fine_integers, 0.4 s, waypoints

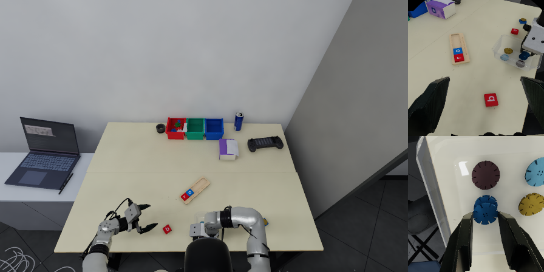R 215 -22 29, 3 0 -100, 100 -7 3, 28. L 269 226 164, 43 -80 -42, -88 -48 2, 83. Camera -48 17 1029, 65 -2 -76, -3 -100 0
21512,-2241,2929,22791,21301,278,2763,26937,22601,16388,19500,-11356,12283,8326

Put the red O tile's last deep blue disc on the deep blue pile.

21712,-2247,2329,22691,21350,369,2234,26973,22524,16395,19505,-11349,12295,8360
